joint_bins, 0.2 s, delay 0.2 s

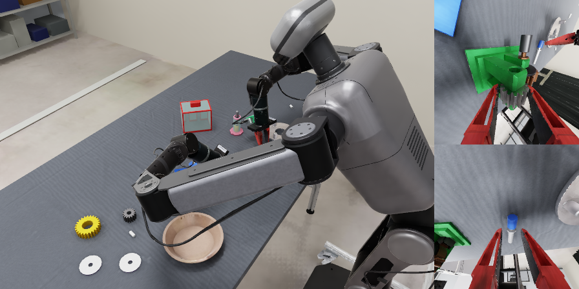R joints 17 135 -57 -11 -83 99, 291 -205 52, -24 9 -97, -37 -93 0, 32. L joints -17 143 -67 -5 52 -48, 309 48 93, -28 -61 -74, -22 -71 67, 42. Camera -140 808 906, 42 -66 -63, -84 -54 0

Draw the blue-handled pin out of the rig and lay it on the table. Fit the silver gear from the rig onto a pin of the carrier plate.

128 128 128 128 128 128 96 122 126 132 124 129 125 0
